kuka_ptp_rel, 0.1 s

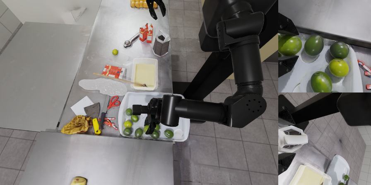R joints -35 -66 33 -113 -32 4 97, 286 -178 276, -46 62 -64, 81 59 -1, 61. L joints 16 67 14 -102 97 67 50, 334 560 57, 21 35 -91, 18 -93 -32, 46. Camera 366 705 857, 4 -44 -90, -100 -7 -1

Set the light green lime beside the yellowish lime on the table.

R: GRIP(61.4)
L: PTP_REL {A1 0.23, A2 0.26, A3 0.87, A4 -0.17, A5 1.06, A6 0.58, A7 0.66}
L: GRIP(34.9)
